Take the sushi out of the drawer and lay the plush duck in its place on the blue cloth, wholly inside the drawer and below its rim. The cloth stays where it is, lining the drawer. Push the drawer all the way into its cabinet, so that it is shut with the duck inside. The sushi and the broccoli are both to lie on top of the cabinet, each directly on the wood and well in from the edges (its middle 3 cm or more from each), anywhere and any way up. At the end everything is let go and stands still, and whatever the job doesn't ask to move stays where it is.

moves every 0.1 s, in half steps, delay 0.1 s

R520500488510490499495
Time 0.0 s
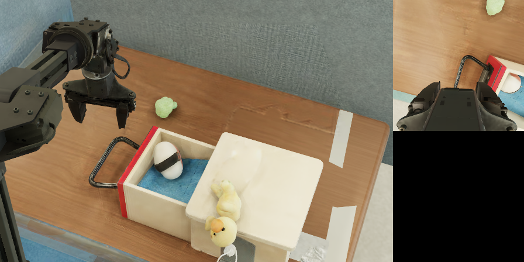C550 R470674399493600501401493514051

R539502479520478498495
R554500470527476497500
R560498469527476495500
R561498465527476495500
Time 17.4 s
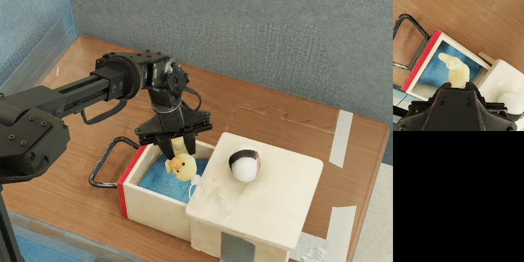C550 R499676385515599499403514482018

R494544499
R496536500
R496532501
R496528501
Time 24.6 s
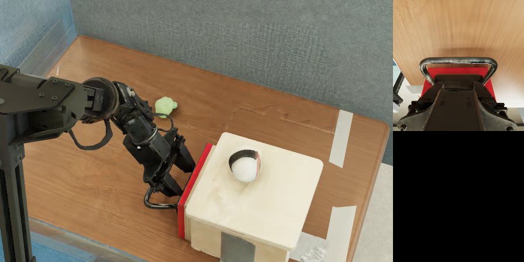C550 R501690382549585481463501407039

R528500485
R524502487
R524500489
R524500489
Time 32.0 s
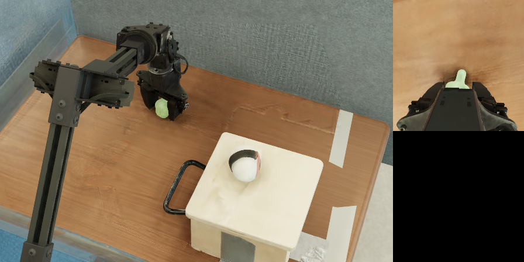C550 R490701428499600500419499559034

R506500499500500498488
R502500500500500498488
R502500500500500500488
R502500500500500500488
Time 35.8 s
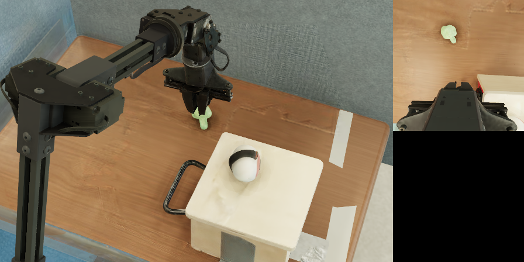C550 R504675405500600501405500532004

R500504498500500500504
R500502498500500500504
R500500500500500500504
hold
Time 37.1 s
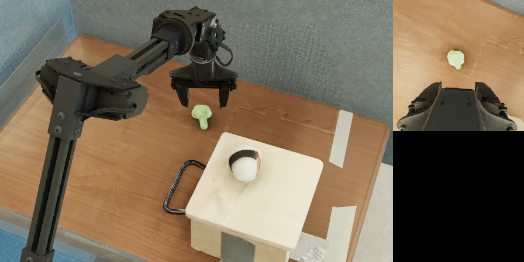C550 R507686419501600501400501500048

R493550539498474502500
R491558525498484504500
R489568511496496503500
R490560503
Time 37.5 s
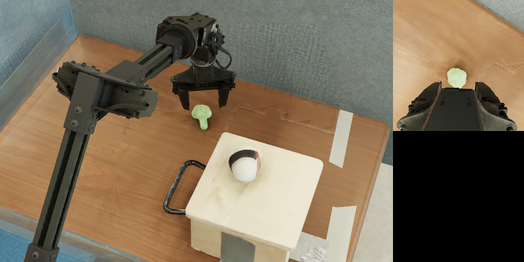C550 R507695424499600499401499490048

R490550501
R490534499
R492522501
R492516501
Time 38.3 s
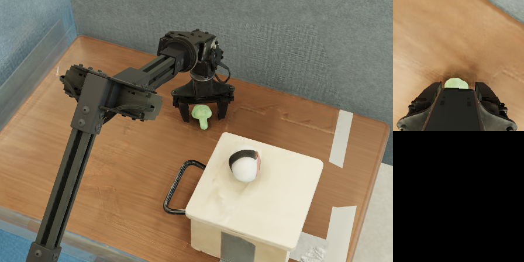C550 R506701425500600500401500489047

R496504501500498500494
R498502500500500500488
R500502500500500500488
R500500500500500500488
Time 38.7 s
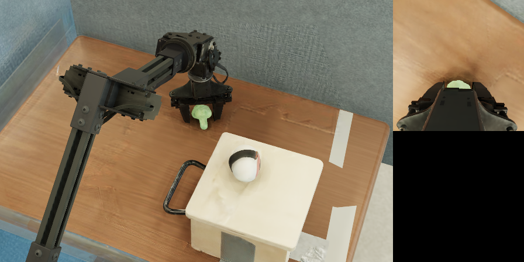C550 R506702425500600500401500489033

R500500500500500500488
R500498502500500500488
R498500500500500500488
R500500498500500500488
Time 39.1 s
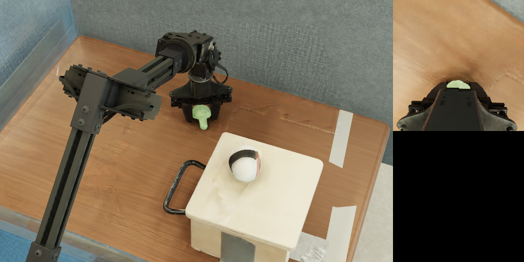C550 R506702425500600500401500489030

R500500500500500500494
R500500500500500500494
R501468504502500500494
R505438507502500498504
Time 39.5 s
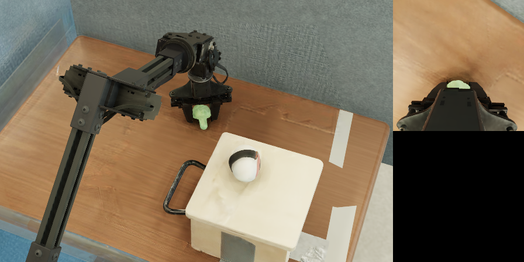C550 R506702425500600500401500489030

R503430506
R503432506
R504456502
R502478502
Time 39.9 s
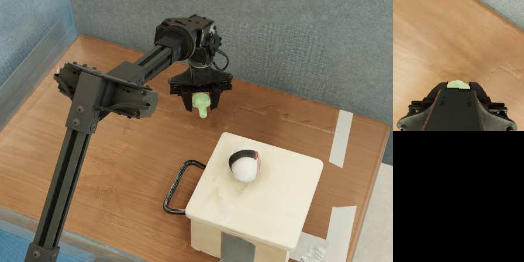C550 R505693425499600499401499489030

R502486502
R502488502
R502488502
R500490500
R500492500
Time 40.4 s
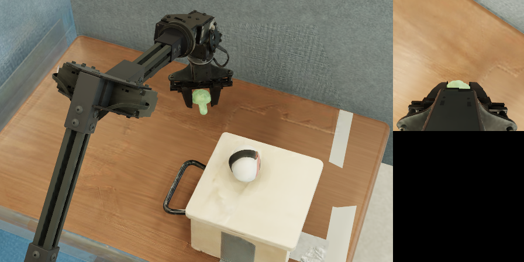C550 R506692425499600499401499488030

R500494500
hold
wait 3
R508488481
R517476462500498502500
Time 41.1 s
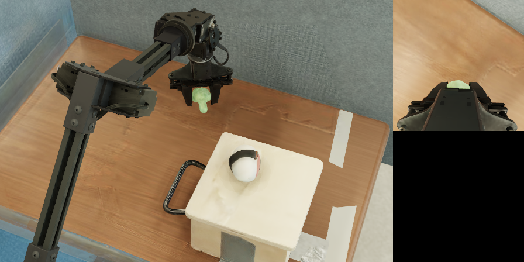C550 R505690424500600500401500487030

R524458451500496500500
R529452445500498500500
R529450443502498500500
R525448445500496500500
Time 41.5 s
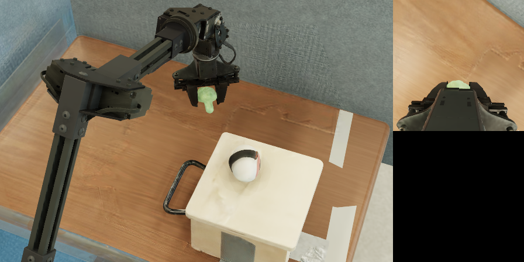C550 R509682416500600500401500483030

R523452446500496500500
R522452448502496500500
R523452446500496500500
R525454445500498502500
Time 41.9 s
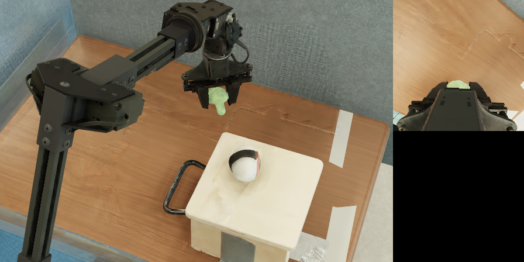C550 R513671405500600499402500478030

R525460441502498502500
R526466439502496500500
R528474435
R530480435502500498500
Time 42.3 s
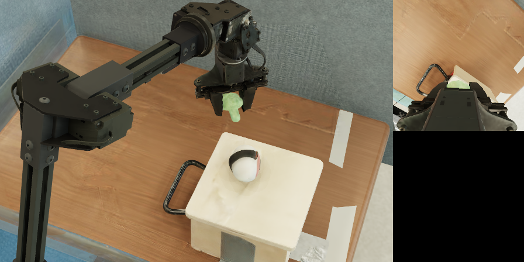C550 R516665395500600500403500475030

R531488429
R531496427502500500500
R531498429
R531500429502502498500
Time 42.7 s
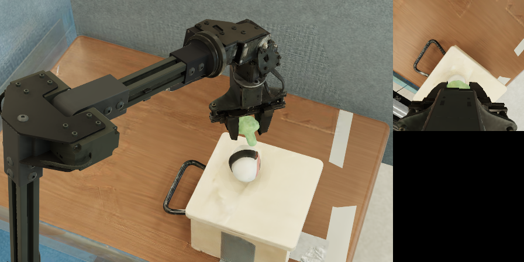C550 R521664381499600499404499472030

R529502431502500498500
R529504431
R521504456
R513522473500504500500
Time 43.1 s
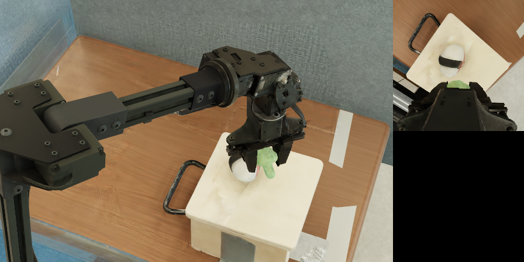C550 R526664370500600499404499472030

R508536483
R506540481500500502500
R508534483
R507530489
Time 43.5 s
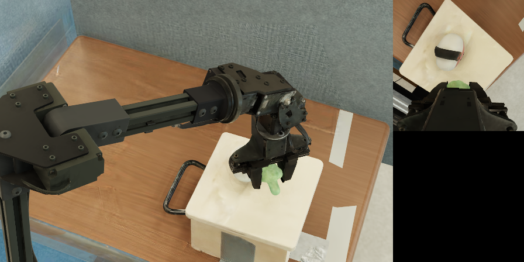C550 R527668367501600500404501471030

R503530494
R500528496
R502524496
R502524498
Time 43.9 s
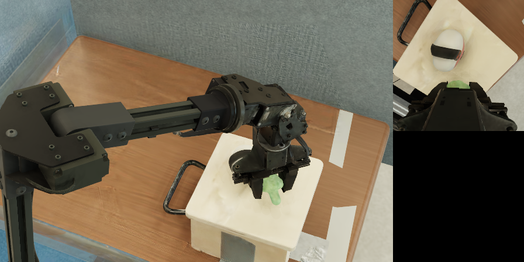C550 R527672367501600500404501471030

R502524496
R500524496
R500518498
R502512498
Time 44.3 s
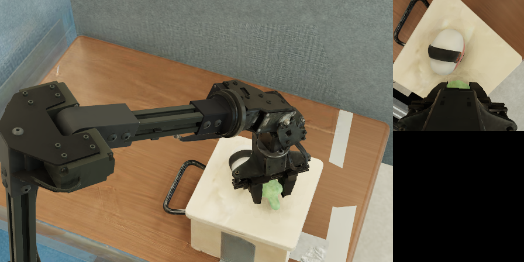C550 R527675367501600500404501471030

R502510498
R502508498
R502508498
R502508496
R502506496
R500504496
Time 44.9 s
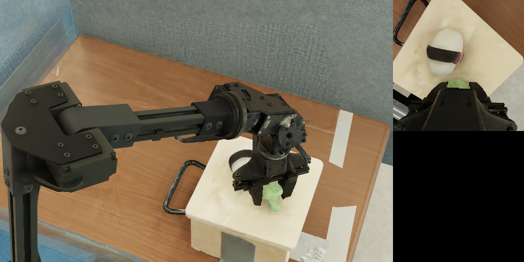C550 R527675367501600500404500472030

hold
hold
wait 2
R500502500500500500515
R502500502500500500515
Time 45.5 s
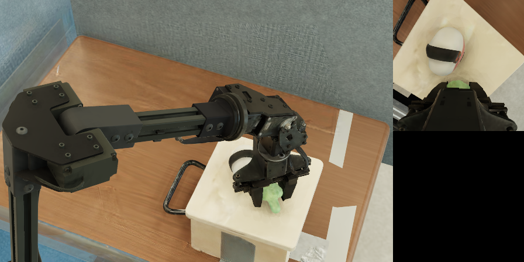C550 R527676367501600500404501472034

R502500500500500500510
hold
hold
hold
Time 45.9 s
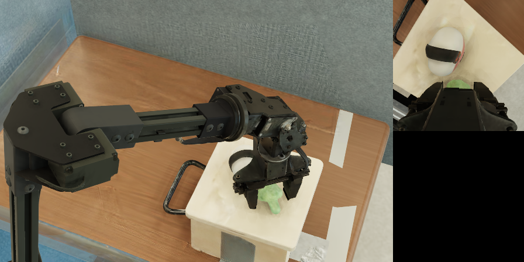C550 R527676367500600500404500472043

hold
R502472502
R504444502500500498500
R502424502
R502414502
R502424500
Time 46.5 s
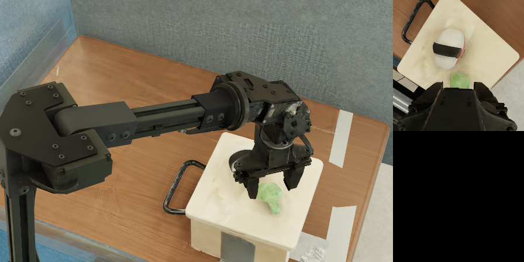C550 R527666366498600499404498471043

R500440500
R500464500
R500482500
R500492500
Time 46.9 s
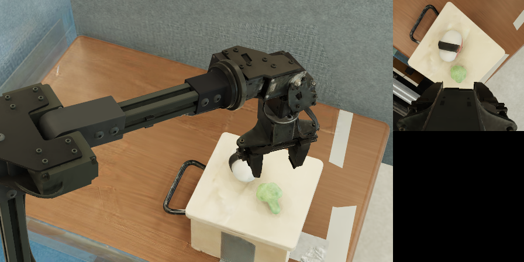C550 R527659367499600499404499471043

R498494498
R498494498
R498492500
R498494500
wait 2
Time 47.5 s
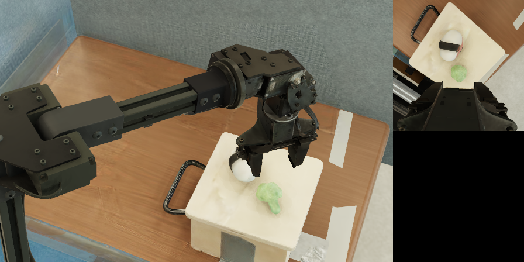C550 R527659367499600499404499471043

hold
hold
hold
hold
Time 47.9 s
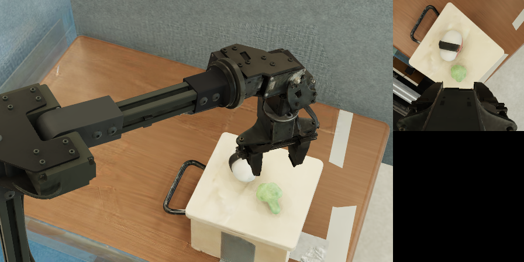C550 R527658367499600500404499471043

hold
hold
hold
hold
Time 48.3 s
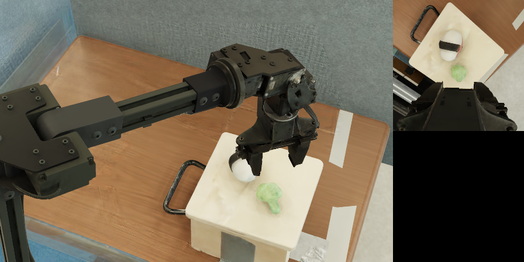C550 R527658367499600500404499471043

hold
hold
hold
hold
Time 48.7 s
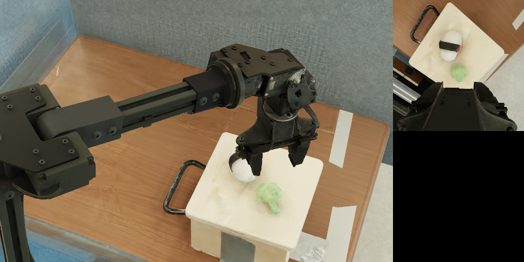C550 R527658367499600500404499471043

done
